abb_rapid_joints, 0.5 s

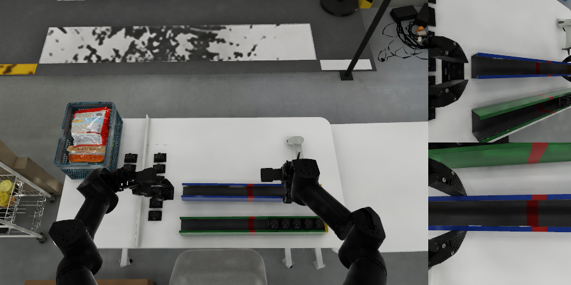R joints -50 -34 70 -65 17 31 64, 487 -283 40, 0 0 -100, 100 -5 0, 62. L joints -54 34 -77 -38 19 -20 -58, 497 189 75, 3 -62 -79, -100 4 -6, 32. Camera 70 6 1362, 45 0 -90, -4 -100 -1
T_ROB_R: MoveAbsJ [-49.7,-34.3,70.5,-65.4,16.9,31.2,64.3], vmax, fine, tool0;
T_ROB_R: g_MoveTo 62.3;
T_ROB_L: MoveAbsJ [-54.0,34.0,-77.2,-38.2,19.0,-19.9,-57.7], vmax, fine, tool0;
T_ROB_L: g_MoveTo 32.1;

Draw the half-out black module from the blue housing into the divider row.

T_ROB_R: MoveAbsJ [-49.6,-34.2,70.5,-65.7,17.0,31.1,64.4], vmax, fine, tool0;
T_ROB_R: g_MoveTo 21.3;
T_ROB_L: MoveAbsJ [-45.7,53.6,-72.1,-75.8,24.4,4.2,-43.8], vmax, fine, tool0;
T_ROB_L: g_MoveTo 0.0;
